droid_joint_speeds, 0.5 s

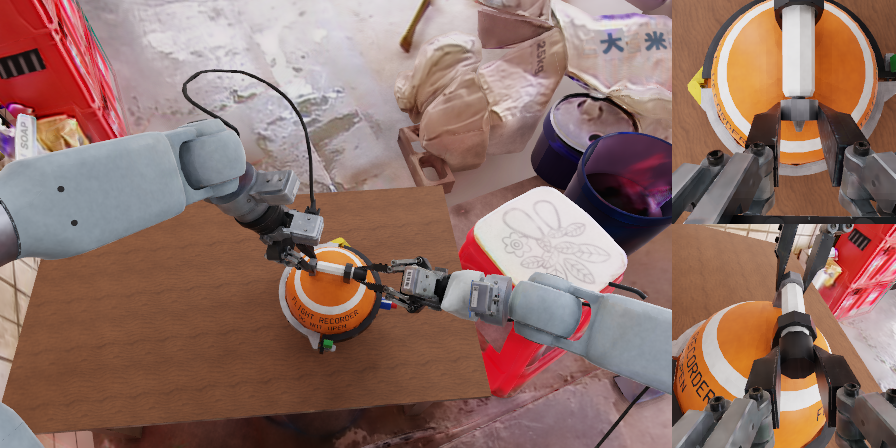R joints 19 16 -79 122 42 5 -10, 416 -38 651, 41 83 -38, 88 -26 39, 22. L joints 115 61 -66 -95 -68 6 52, 443 49 650, -12 -41 -91, -96 28 0, 22. Camera 103 31 1381, 50 -4 -87, -8 -100 0

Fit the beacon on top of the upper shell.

[0.06, 0.10, 0.06, -0.23, 0.74, -0.17, -0.49, 1.00, 0.00, 0.00, 0.00, 0.00, 0.00, 0.00, 0.00, 1.00]
